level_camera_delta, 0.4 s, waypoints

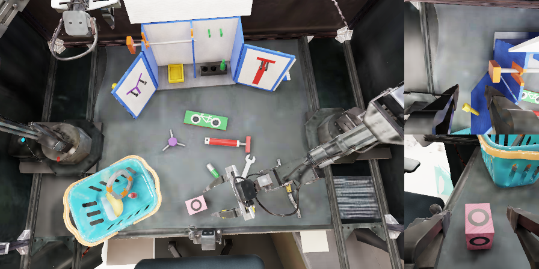R 21 687 -24, -90 29 -33, -34 0 94, 62. L -271 521 446, 1 100 0, 100 -1 9, 32. Camera 814, -1 97 25, 100 1 0

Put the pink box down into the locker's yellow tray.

R504515504502501498501 L500500500500500500501
